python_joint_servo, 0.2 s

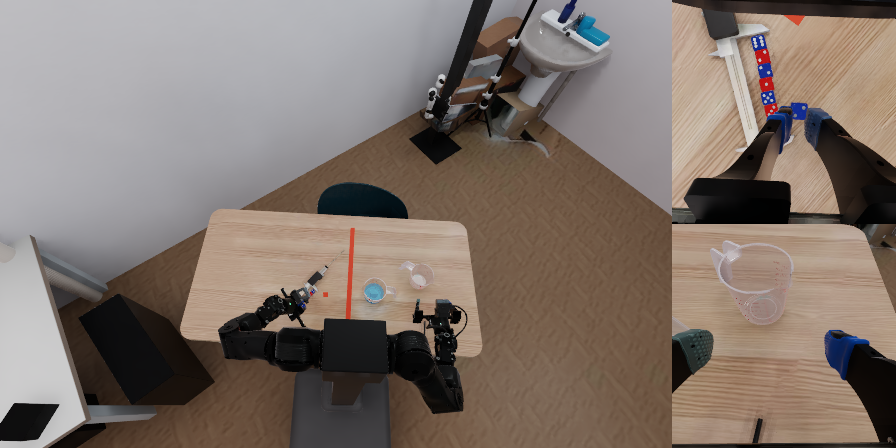R joints -26 35 12 79 29 14 15, 238 -304 101, 87 3 -49, 3 -100 1, 95. L joints -21 -60 65 85 -37 -18 15, 208 184 50, 27 -37 -89, -81 -58 -1, 13. Camera -121 39 1347, 47 2 -88, 5 -100 0
right.servo_j([-0.454, 0.611, 0.212, 1.377, 0.515, 0.252, 0.257])
right.gripper.move(0.095)
left.servo_j([-0.360, -1.046, 1.127, 1.485, -0.654, -0.306, 0.255])
left.gripper.move(0.013)

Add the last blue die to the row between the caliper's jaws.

left.servo_j([-0.279, -1.109, 1.108, 1.491, -0.759, -0.215, 0.209])
left.gripper.move(0.008)
